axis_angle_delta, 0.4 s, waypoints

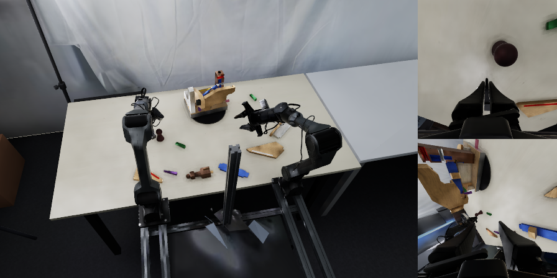R 265 -131 194, 47 61 -63, -53 -37 -76, 46. L 384 301 56, 3 14 -99, -87 -48 -9, 7. Camera -560 166 1146, 62 -12 -78, -18 -98 0

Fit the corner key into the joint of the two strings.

right position: 0.0 0.0 0.0; gripper: 4.7
left position: -1.9 -3.9 3.6; rotation: 0.51 -0.03 -0.86 31.6; gripper: 0.0
